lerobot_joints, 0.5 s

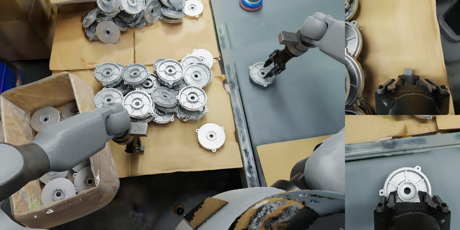R joints 23 4 -90 69 32 -6 -56, 363 -624 56, 19 19 -96, 79 -62 3, 49. L joints 149 75 -75 -90 -39 17 42, 400 14 30, -9 -12 -99, -78 63 0, 19. Camera 116 54 983, 31 -22 -92, -58 -82 0
{"right_j1.pos": 23.2, "right_j2.pos": 4.2, "right_j3.pos": -90.2, "right_j4.pos": 69.1, "right_j5.pos": 32.3, "right_j6.pos": -6.5, "right_j7.pos": -55.9, "right_grip.pos": 48, "left_j1.pos": 149.2, "left_j2.pos": 74.9, "left_j3.pos": -74.9, "left_j4.pos": -90.4, "left_j5.pos": -38.7, "left_j6.pos": 16.7, "left_j7.pos": 41.8, "left_grip.pos": 18}

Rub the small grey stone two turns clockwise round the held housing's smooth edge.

{"right_j1.pos": 20.8, "right_j2.pos": 6.1, "right_j3.pos": -91.6, "right_j4.pos": 67.0, "right_j5.pos": 34.5, "right_j6.pos": -4.6, "right_j7.pos": -53.3, "right_grip.pos": 5, "left_j1.pos": 151.7, "left_j2.pos": 74.5, "left_j3.pos": -76.3, "left_j4.pos": -88.9, "left_j5.pos": -36.5, "left_j6.pos": 17.4, "left_j7.pos": 42.7, "left_grip.pos": 0}
